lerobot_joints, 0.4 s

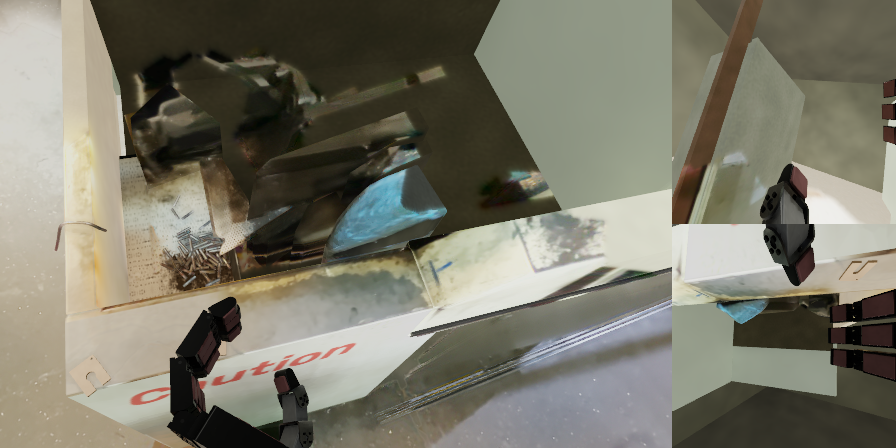R joints 121 -67 -149 -105 -6 20 -45, 436 -154 67, 59 16 -79, 73 30 61, 73, tips -29 89 163, -14 166 190, -18 189 166, -16 209 138. L joints 82 38 157 107 111 -53 127, 355 488 87, 79 1 -61, -61 -2 -79, 122, tips -34 -91 164, 69 -223 214, 64 -250 188, 61 -267 155. Camera 289 -115 700, 44 -25 -86, -26 -95 14
{"right_j1.pos": 121.2, "right_j2.pos": -67.1, "right_j3.pos": -148.7, "right_j4.pos": -105.4, "right_j5.pos": -5.9, "right_j6.pos": 19.6, "right_j7.pos": -44.5, "right_grip.pos": 62, "right_thumb_x.pos": -29.1, "right_thumb_y.pos": 89.2, "right_thumb_z.pos": 163.3, "right_index_x.pos": -13.6, "right_index_y.pos": 165.6, "right_index_z.pos": 190.2, "right_middle_x.pos": -18.4, "right_middle_y.pos": 189.1, "right_middle_z.pos": 166.1, "right_ring_x.pos": -16.2, "right_ring_y.pos": 209.0, "right_ring_z.pos": 138.3, "left_j1.pos": 81.9, "left_j2.pos": 38.1, "left_j3.pos": 156.5, "left_j4.pos": 107.0, "left_j5.pos": 110.8, "left_j6.pos": -52.6, "left_j7.pos": 126.9, "left_grip.pos": 100, "left_thumb_x.pos": -34.3, "left_thumb_y.pos": -91.1, "left_thumb_z.pos": 164.0, "left_index_x.pos": 69.0, "left_index_y.pos": -222.7, "left_index_z.pos": 214.0, "left_middle_x.pos": 64.5, "left_middle_y.pos": -249.8, "left_middle_z.pos": 188.4, "left_ring_x.pos": 61.0, "left_ring_y.pos": -266.7, "left_ring_z.pos": 155.0}

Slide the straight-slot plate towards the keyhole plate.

{"right_j1.pos": 122.5, "right_j2.pos": -66.8, "right_j3.pos": -149.8, "right_j4.pos": -105.1, "right_j5.pos": -5.4, "right_j6.pos": 19.1, "right_j7.pos": -44.7, "right_grip.pos": 62, "right_thumb_x.pos": -29.5, "right_thumb_y.pos": 89.3, "right_thumb_z.pos": 162.8, "right_index_x.pos": -13.6, "right_index_y.pos": 165.7, "right_index_z.pos": 190.3, "right_middle_x.pos": -18.3, "right_middle_y.pos": 189.1, "right_middle_z.pos": 166.1, "right_ring_x.pos": -16.1, "right_ring_y.pos": 209.2, "right_ring_z.pos": 138.5, "left_j1.pos": 81.9, "left_j2.pos": 38.1, "left_j3.pos": 156.5, "left_j4.pos": 107.0, "left_j5.pos": 110.8, "left_j6.pos": -52.6, "left_j7.pos": 126.9, "left_grip.pos": 100, "left_thumb_x.pos": -34.3, "left_thumb_y.pos": -91.1, "left_thumb_z.pos": 164.0, "left_index_x.pos": 68.7, "left_index_y.pos": -222.7, "left_index_z.pos": 214.0, "left_middle_x.pos": 63.9, "left_middle_y.pos": -249.6, "left_middle_z.pos": 188.4, "left_ring_x.pos": 60.7, "left_ring_y.pos": -266.7, "left_ring_z.pos": 155.0}
